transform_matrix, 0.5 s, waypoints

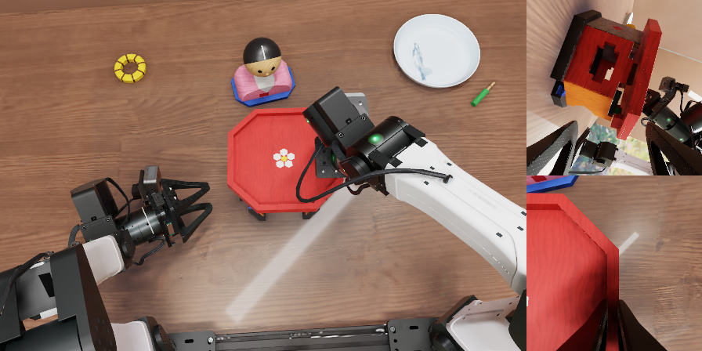R 313 -84 125, 40 -2 -92, -4 -100 1, 10. L 255 156 98, 40 -90 -16, 33 -2 94, 59. Camera 30 52 850, 33 0 -94, -6 -100 -2
right matrix: 0.915 -0.038 0.403 0.313 -0.031 -0.999 -0.024 -0.084 0.403 0.009 -0.915 0.125; gripper: 0.010
left matrix: 0.854 0.330 0.402 0.255 0.432 -0.020 -0.902 0.156 -0.289 0.944 -0.160 0.098; gripper: 0.059

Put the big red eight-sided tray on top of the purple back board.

right matrix: 0.876 -0.039 0.481 0.312 -0.028 -0.999 -0.030 -0.083 0.482 0.013 -0.876 0.118; gripper: 0.000
left matrix: 0.855 0.328 0.402 0.255 0.431 -0.020 -0.902 0.156 -0.288 0.944 -0.158 0.098; gripper: 0.060
